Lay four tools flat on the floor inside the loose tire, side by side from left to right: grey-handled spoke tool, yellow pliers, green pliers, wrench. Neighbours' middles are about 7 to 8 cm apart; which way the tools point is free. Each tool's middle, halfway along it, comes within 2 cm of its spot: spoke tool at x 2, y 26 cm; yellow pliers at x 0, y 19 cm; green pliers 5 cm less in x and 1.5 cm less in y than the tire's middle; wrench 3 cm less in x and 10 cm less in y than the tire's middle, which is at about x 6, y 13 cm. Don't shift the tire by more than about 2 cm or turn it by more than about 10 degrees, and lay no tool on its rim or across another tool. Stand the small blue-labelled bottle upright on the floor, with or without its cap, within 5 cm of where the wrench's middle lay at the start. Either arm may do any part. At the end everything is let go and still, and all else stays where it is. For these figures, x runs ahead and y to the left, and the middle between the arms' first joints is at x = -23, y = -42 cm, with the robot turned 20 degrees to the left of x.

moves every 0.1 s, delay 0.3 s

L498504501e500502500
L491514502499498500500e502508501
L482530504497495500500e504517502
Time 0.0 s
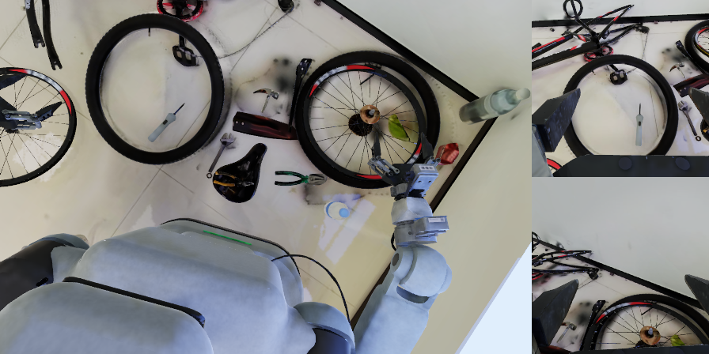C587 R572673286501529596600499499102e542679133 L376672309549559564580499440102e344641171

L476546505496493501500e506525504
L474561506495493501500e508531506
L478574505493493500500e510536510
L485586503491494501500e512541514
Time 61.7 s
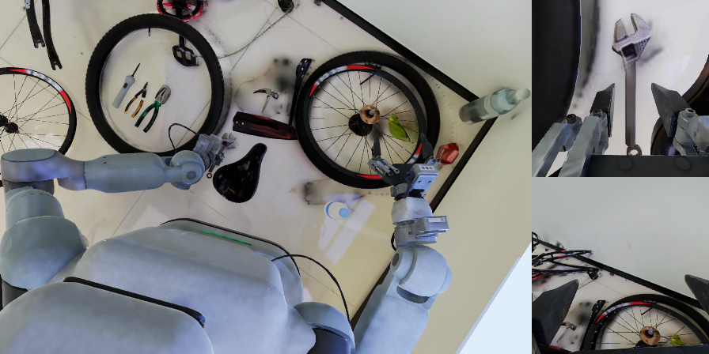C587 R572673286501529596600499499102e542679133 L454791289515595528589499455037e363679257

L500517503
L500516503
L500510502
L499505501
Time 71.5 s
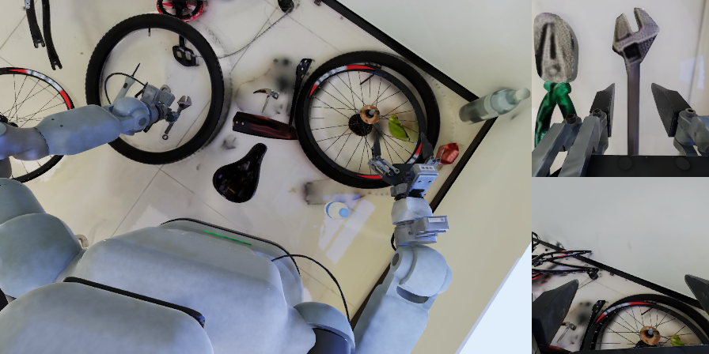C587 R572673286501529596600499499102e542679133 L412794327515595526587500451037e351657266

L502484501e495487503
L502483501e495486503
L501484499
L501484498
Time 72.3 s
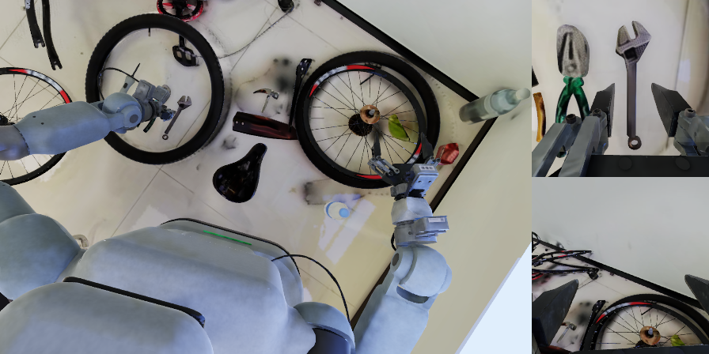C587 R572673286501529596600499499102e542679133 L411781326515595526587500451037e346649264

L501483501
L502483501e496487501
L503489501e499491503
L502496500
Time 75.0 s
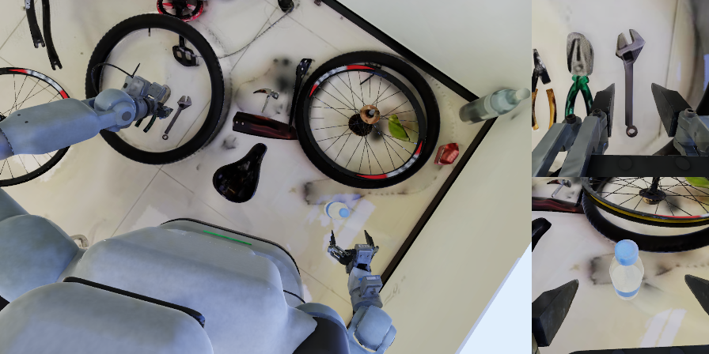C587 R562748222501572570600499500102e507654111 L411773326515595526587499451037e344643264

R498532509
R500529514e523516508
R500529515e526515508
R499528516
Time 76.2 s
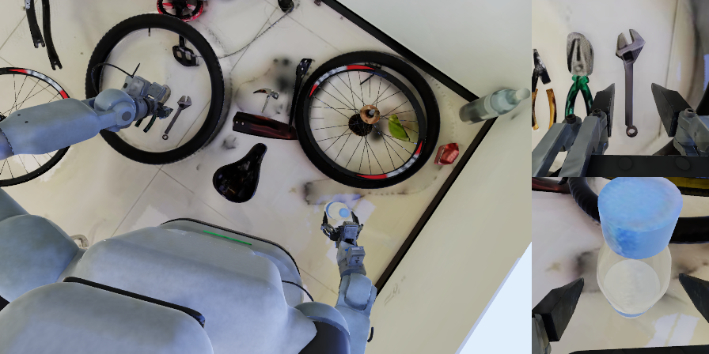C587 R562774234501572570600499500074e525667118 L411773326515595526587499451037e344643264

R500500501501500500460
R500500501500500500460
R500500501500500500460
R500487500
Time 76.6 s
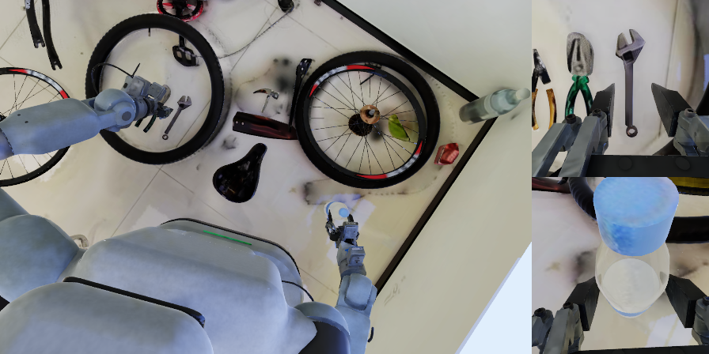C587 R562774234501571570600499500060e525667118 L411773326515595526587499451037e344643264

R500474500
R501460501
R502454503
R502469503e505483491
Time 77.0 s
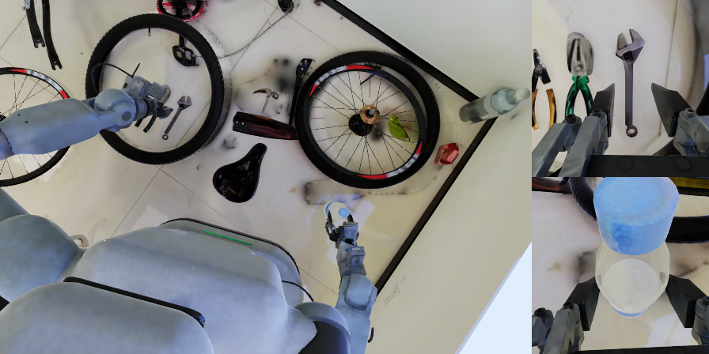C587 R562771234500572570600500499060e525665117 L411773326515595526587499451037e344643264

R501486503e506492496
R501497501
R499498501
R500498501
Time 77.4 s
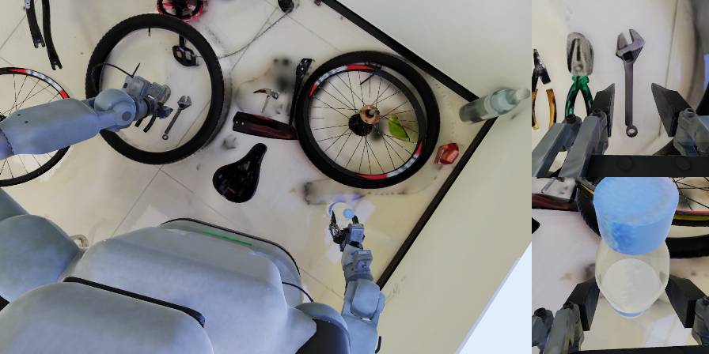C587 R562760234501571570600499499060e525660114 L411773326515595526587499451037e344643264

R500498501
R500498501
hold
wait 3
R490498510
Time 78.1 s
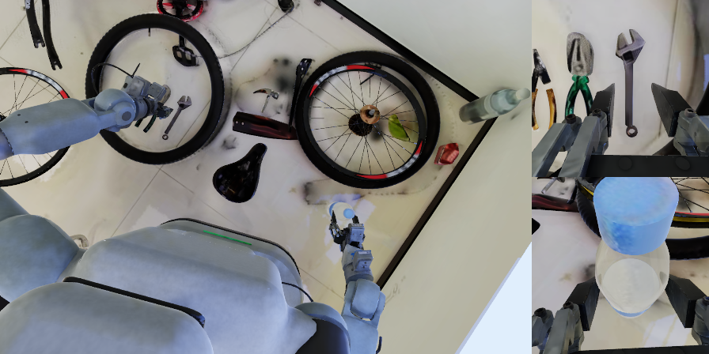C587 R562760235501571570600499500060e525660114 L411773326515595526587499451037e344643264

R479497519500499500490
R471495528501497500490
R472494529
R472495528501498501490
R471495527501497501490e506512508
R472495527501497500490e509512509
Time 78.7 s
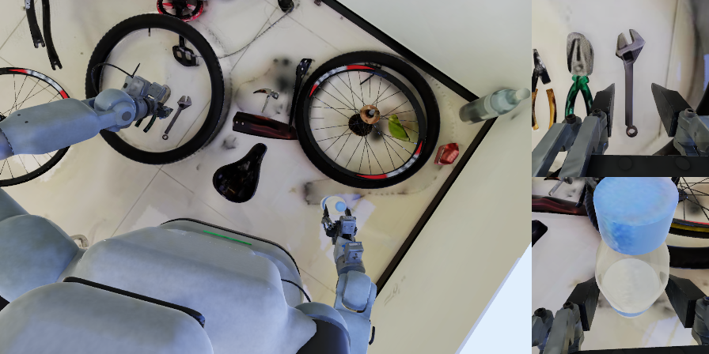C587 R553759242500572570600499502060e525662115 L411773326515595526587499451037e344643264

R471495526500496500490
R470495526500496500490
R471494527501495500490
R469495526501495501490
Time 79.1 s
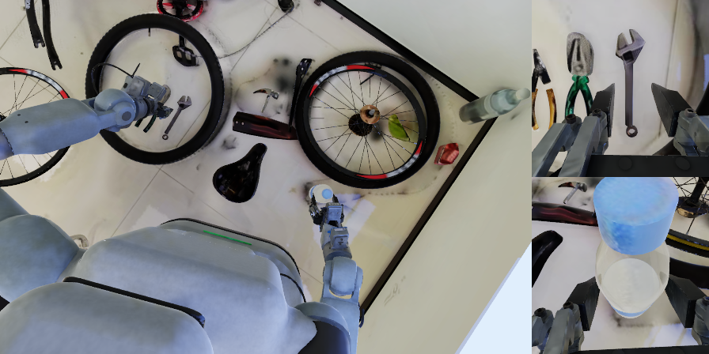C587 R542758252497572569600499506060e526667119 L411773326515595526587499451037e344643264

R470496525501495500490
R469496524501494500490
R468496524501493500490e512516516
R468496523501492500490e514516518
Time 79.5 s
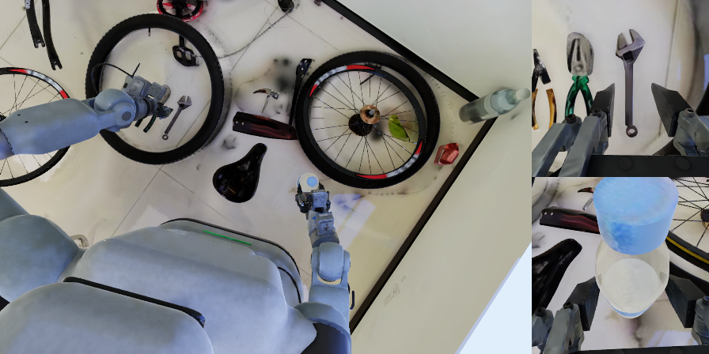C587 R531757261492572569599499512060e528674124 L411773326515595526587499451037e344643264

R468496522501491500490
R468497521500491500490
R468499520500490500490
R467499519500489500490
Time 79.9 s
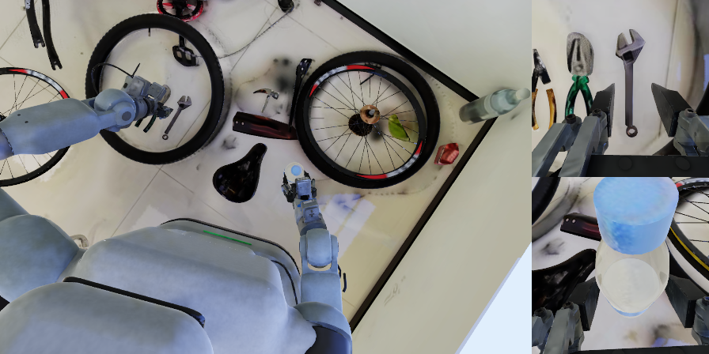C587 R518755269485571569597499522060e532680130 L411773326515595526587499451037e344643264

R467500517500489500490
R466500517500488500490
R466501516500486500490
R466501515500485500490
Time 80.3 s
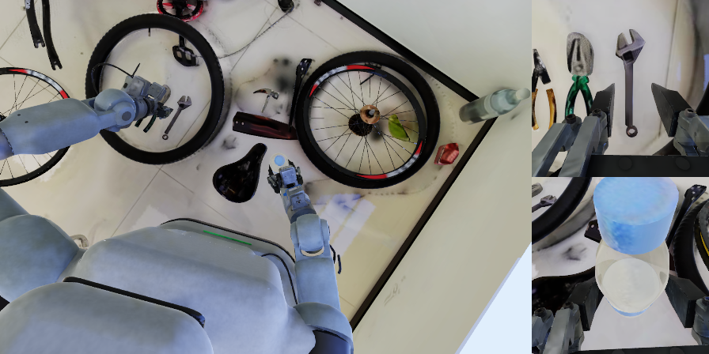C587 R505755276475571566593499536060e537686139 L411773326515595526587499451037e344643264

R466501513500484500490
R465502511500483500490
R466502511500482499490e511513535
R466503511500482499490e508513537
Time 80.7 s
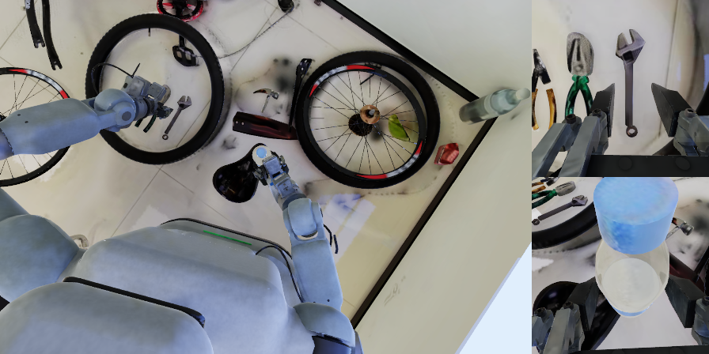C587 R491755282462571559584500555060e543692151 L411773326515595526587499451037e344643264

R465502511501483500490
R465502511501482500490
R465503510500482500490
R466503512500482499490
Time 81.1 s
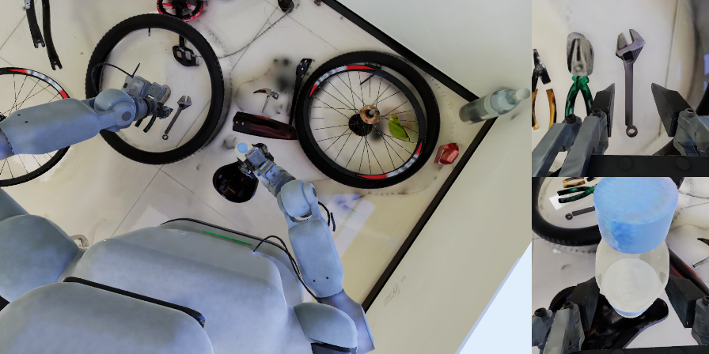C587 R477755285448571548567499574060e547696165 L411773326515595526587499451037e344643264

R466504511500482499490
R471513510500485500490e490508539
R478522508500488500490e487507530
R488519503499494499490
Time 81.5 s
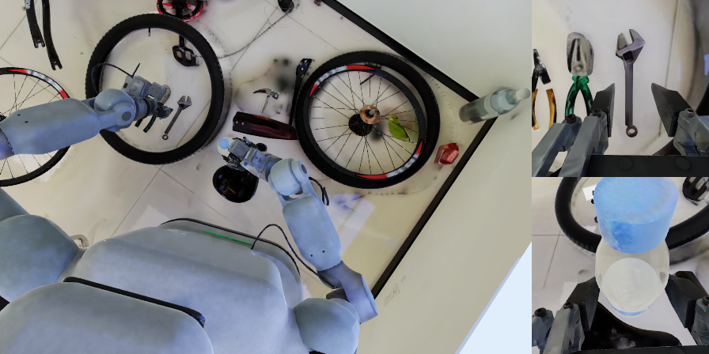C587 R461756289437571532543499590060e549700183 L411773326515595526587499451037e344643264

R497518503
R499519502
R500521501
R500517500
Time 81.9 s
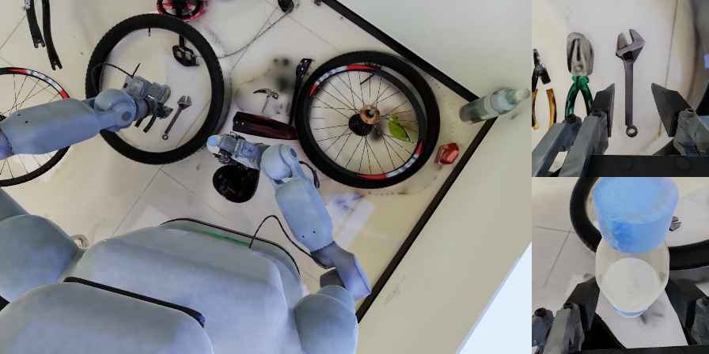C587 R457762291435571526536498593060e546701190 L411773326515595526587499451037e344643264

R500510500
R499508500
R499508500
R499509500
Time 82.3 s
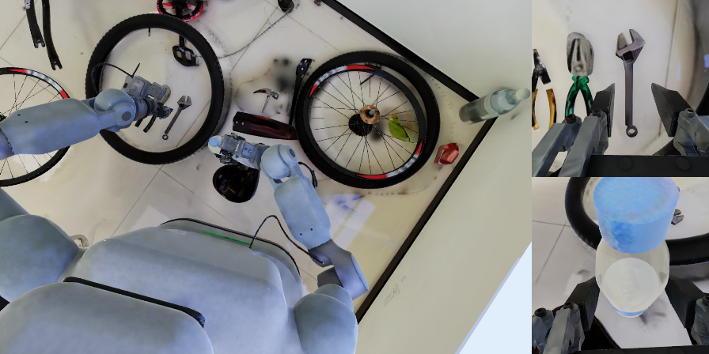C587 R457768291435571526536499593060e545702191 L411773326515595526587499451037e344643264

R500509500
R499509500
R499509500
R499507500
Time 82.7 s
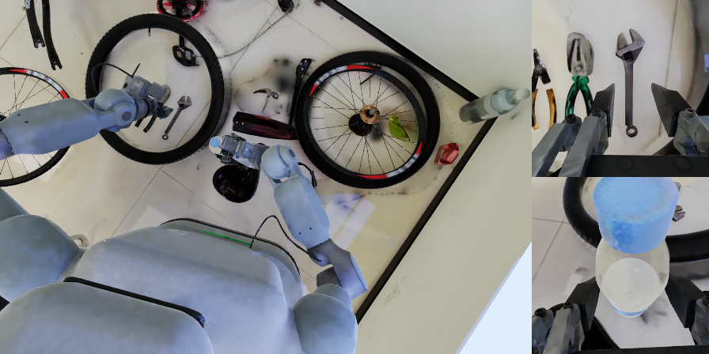C587 R457771291435571526536498593060e544702191 L411773326515595526587499451037e344643264

R499503500500500500540
R499501500500500500540e504499504
R499501500499500500538e504499504
R502502500499499499519
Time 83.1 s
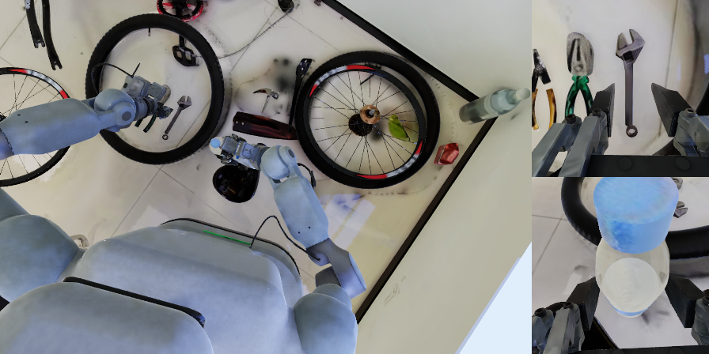C587 R457773291435571526536498593063e544702192 L411773326515595526587499451037e344643264

R502501501500500500506
R501502501
R501502500
R500501498
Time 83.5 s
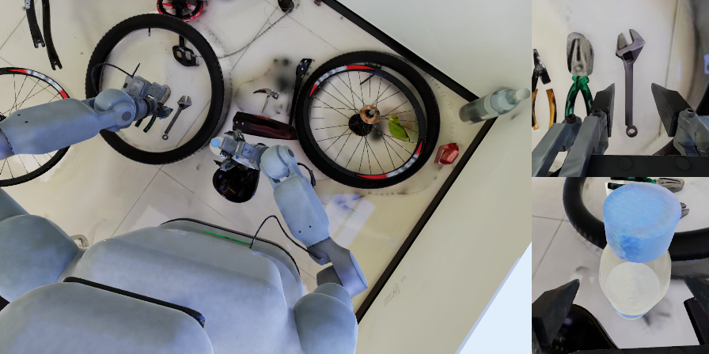C587 R456773291434571526536499593101e545702192 L411773326515595526587499451037e344643264

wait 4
R511495496
R522491491
R530487490
R530484491
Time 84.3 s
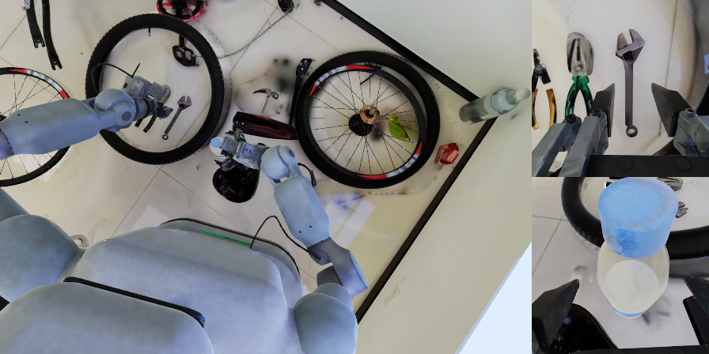C587 R458773290434571526536499593101e547701191 L411773326515595526587499451037e344643264

R529480494501502500500
R528478497500503500500
R524473502500505500500
R524470507501507500500
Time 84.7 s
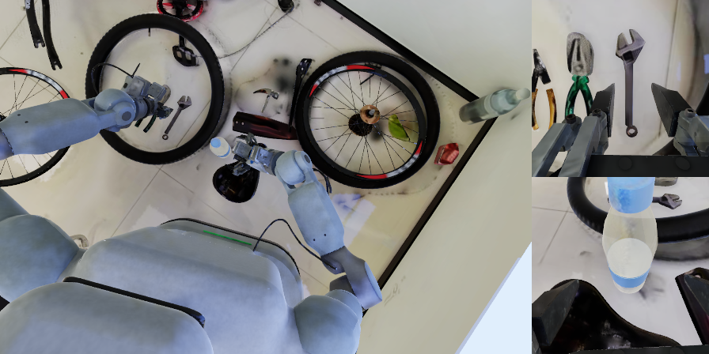C587 R470768286435571527537499593101e554698185 L411773326515595526587499451037e344643264

R522468508501507500500
R523468508501507500500
R513479506501504500500e498499491
R504492502e495502494
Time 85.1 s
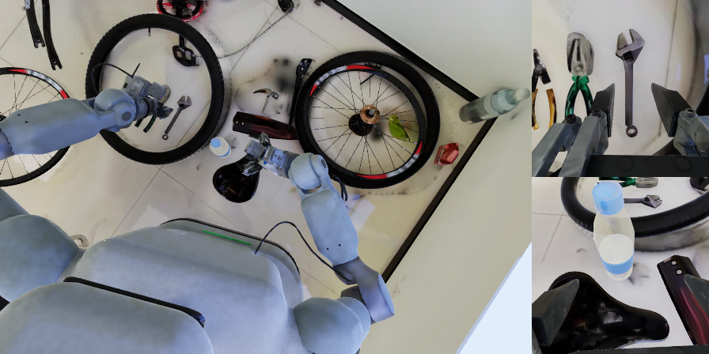C587 R480758287438572532545500589101e558695180 L411773326515595526587499451037e344643264

R498499500
hold
hold
hold
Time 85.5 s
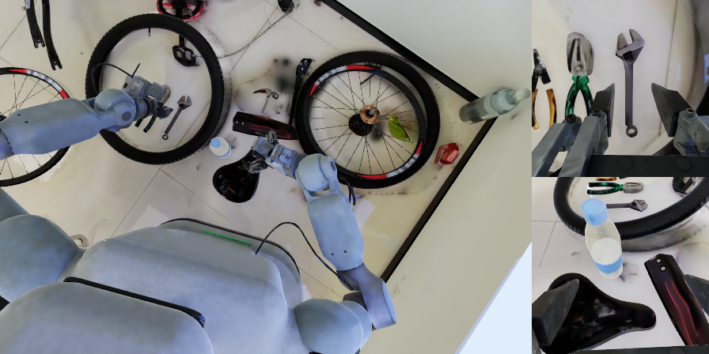C587 R483753288439571534548499588101e559694178 L411773326515595526587499451037e344643264

hold
hold
hold
hold
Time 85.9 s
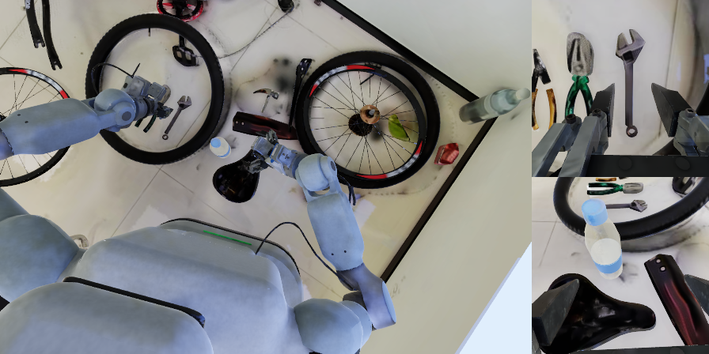C587 R483752289439571534548499588101e559694178 L411773326515595526587499451037e344643264

hold
hold
hold
hold
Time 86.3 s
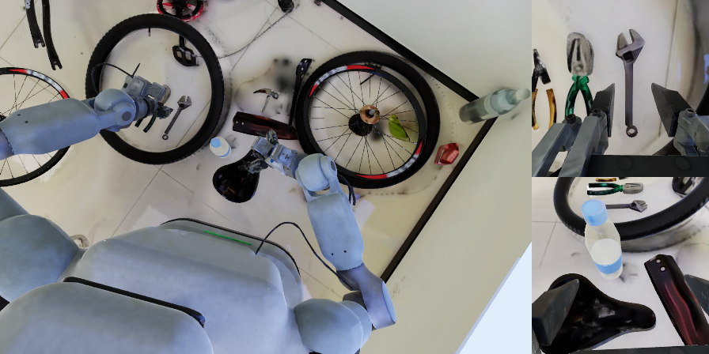C587 R483752289439571534548499588101e559694178 L411773326515595526587499451037e344643264

hold
hold
hold
hold
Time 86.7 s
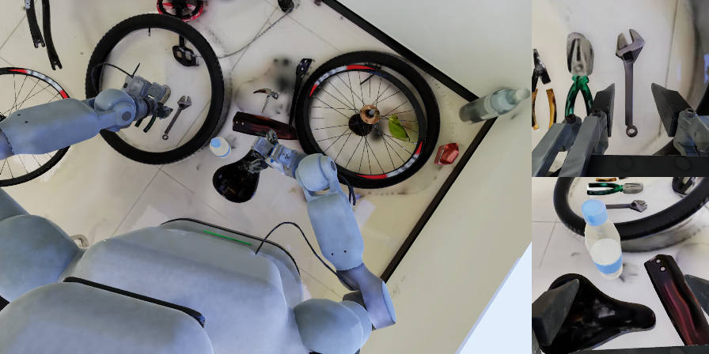C587 R483752289439571534548499588101e559694178 L411773326515595526587499451037e344643264

done
